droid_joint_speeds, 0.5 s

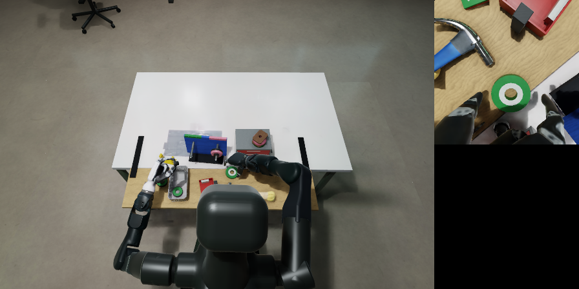R joints -94 -25 127 25 34 -6 -7, 507 -21 53, -11 10 -99, 66 75 1, 79, tips 8 76 177, 7 171 186, -5 90 119, -23 94 124, -42 95 121. L joints -14 37 -4 -7 -35 -8 -6, 437 244 247, 20 -96 20, 91 26 33, 29, tips -14 109 165, -14 164 173, 1 110 113, 22 112 112, 38 116 113. Camera -89 12 1257, 53 4 -85, 4 -100 -1

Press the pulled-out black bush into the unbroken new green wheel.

[0.05, 0.04, -0.07, 0.18, -0.15, -0.06, 0.12, 0.07, 0.000, 0.000, 0.000, 0.000, 0.000, 0.000, 0.000, 0.000, 0.000, 0.000, 0.000, 0.000, 0.000, 0.000, 0.000, 0.00, 0.00, 0.00, 0.00, 0.00, 0.00, 0.00, 1.00, 0.000, 0.000, 0.000, 0.000, 0.000, 0.000, 0.000, 0.000, 0.000, 0.000, 0.000, 0.000, 0.000, 0.000, 0.000]
